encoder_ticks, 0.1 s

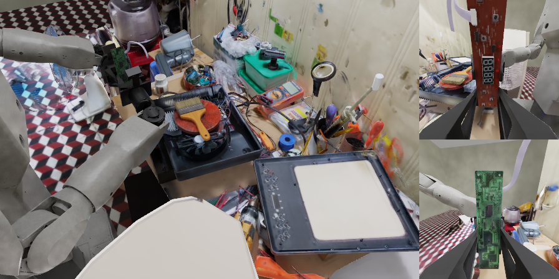R joints -9 -2 40 81 -15 8 60, 411 268 218, -12 98 17, 99 12 0, 40. L joints -13 48 -10 -87 49 -23 79, 410 280 183, 12 -99 5, -99 -12 -1, 39. Camera 290 -608 835, 30 60 -74, 90 -44 0
1946,2028,2498,2965,1879,2143,2729,40,1905,2593,1939,1054,2610,1791,2941,39

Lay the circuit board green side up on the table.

1947,2028,2497,2967,1881,2143,2729,26,1906,2594,1940,1057,2612,1790,2944,62
